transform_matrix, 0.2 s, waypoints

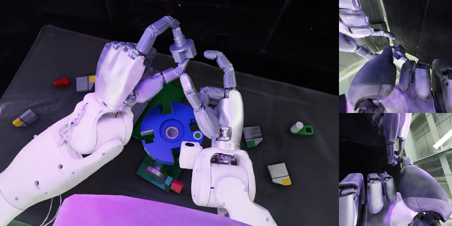R 466 25 349, 44 79 43, -89 34 30, 65, tips -53 -56 202, -52 -133 203, -21 -75 99, -2 -79 92, 15 -87 82. L 492 63 381, 72 -69 -1, 44 44 78, 52, tips -52 68 200, -52 132 201, -20 75 102, 0 77 96, 19 83 84. Camera 187 3 796, 38 9 -92, 24 -97 0
right matrix: -0.092 -0.891 0.444 0.466 0.513 0.340 0.788 0.025 -0.853 0.300 0.427 0.349; gripper: 0.065; thumb: -0.053 -0.056 0.202; index: -0.052 -0.133 0.203; middle: -0.021 -0.075 0.099; ring: -0.002 -0.079 0.092; little: 0.015 -0.087 0.082
left matrix: 0.534 0.438 0.723 0.492 0.572 0.442 -0.690 0.063 -0.622 0.783 -0.014 0.381; gripper: 0.052; thumb: -0.052 0.068 0.200; index: -0.052 0.132 0.201; middle: -0.020 0.075 0.102; ring: 0.000 0.077 0.096; little: 0.019 0.083 0.084

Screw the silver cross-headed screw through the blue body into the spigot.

right matrix: -0.094 -0.891 0.444 0.468 0.513 0.339 0.789 0.031 -0.853 0.302 0.426 0.352; gripper: 0.063
left matrix: 0.535 0.438 0.723 0.492 0.572 0.441 -0.691 0.063 -0.622 0.783 -0.015 0.381; gripper: 0.008; thumb: -0.052 0.067 0.200; ring: 0.000 0.077 0.095
